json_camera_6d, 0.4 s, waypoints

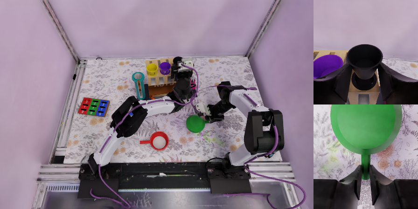R 275 82 982, -44 52 73, -18 -85 49, 16. L 108 -198 942, -13 -92 37, 99 -14 2, 47. Camera 967, -2 -50 -86
{"right": {"position": [0.275, 0.082, 0.982], "rotation": [-0.881, -0.089, -0.465, -0.175, -0.852, 0.494], "gripper": 0.016}, "left": {"position": [0.108, -0.198, 0.942], "rotation": [-0.030, -0.365, -0.930, 0.990, -0.136, 0.022], "gripper": 0.047}}

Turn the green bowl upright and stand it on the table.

{"right": {"position": [0.275, 0.083, 0.982], "rotation": [-0.881, -0.089, -0.465, -0.175, -0.852, 0.494], "gripper": 0.000}, "left": {"position": [0.108, -0.192, 0.950], "rotation": [-0.017, -0.372, -0.928, 0.990, -0.135, 0.036], "gripper": 0.036}}
